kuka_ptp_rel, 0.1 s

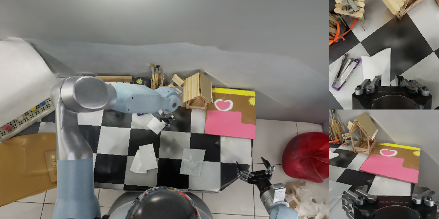R joints -112 77 72 135 17 -32 -38, 291 -339 125, 77 19 -61, 25 -97 0, 104. L joints 130 84 -70 -89 -152 38 -27, 442 18 38, 0 0 -100, -60 -80 0, 31. Camera 79 8 1233, 34 1 -94, 7 -100 2

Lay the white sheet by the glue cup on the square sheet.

L: PTP_REL {A1 0.63, A2 0.04, A3 0.16, A4 0.20, A5 0.33, A6 -0.41, A7 0.10}
L: GRIP(29.7)
